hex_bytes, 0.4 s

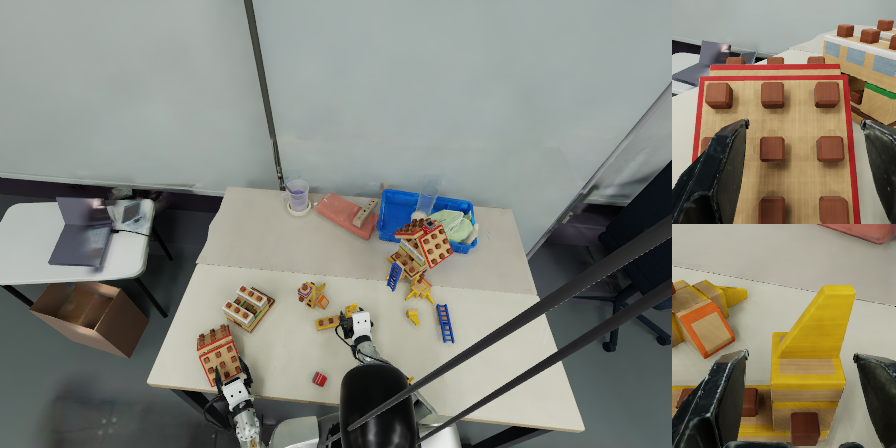R 76 958 475, -23 27 93, 97 0 24, 54. L -263 948 310, -48 -3 88, 88 1 48, 54. Camera 1016, 2 75 66, 100 -3 0

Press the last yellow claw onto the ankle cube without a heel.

7F87F27FE8027FC7FAFFF80080080080080080058C
